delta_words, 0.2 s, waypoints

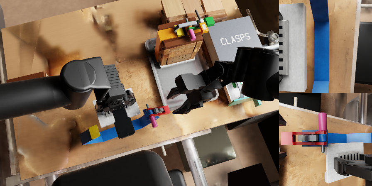R 112 818 231, -58 79 -21, -34 0 94, 42. L -75 840 228, 0 100 0, -94 0 -34, 83. Camera 932, 0 95 31, 100 0 0

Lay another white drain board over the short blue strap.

R right 0 tipaway 0 close 1 L right 7 down 24 near 24 tipaway 0 close 41
